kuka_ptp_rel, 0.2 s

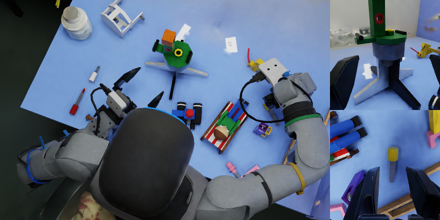R joints -72 -56 66 14 35 67 51, 303 -208 73, 4 7 -100, 76 -65 -2, 31. L joints 19 44 -30 -12 -18 -40 9, 221 103 120, 89 -43 16, -44 -90 0, 81. Camera -14 -32 1008, 20 8 -98, 36 -93 0

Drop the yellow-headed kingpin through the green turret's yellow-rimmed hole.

R: PTP_REL {A1 -0.06, A2 0.21, A3 -0.07, A4 0.17, A5 -0.18, A6 0.10, A7 0.10}
R: GRIP(31.7)
L: GRIP(81.5)
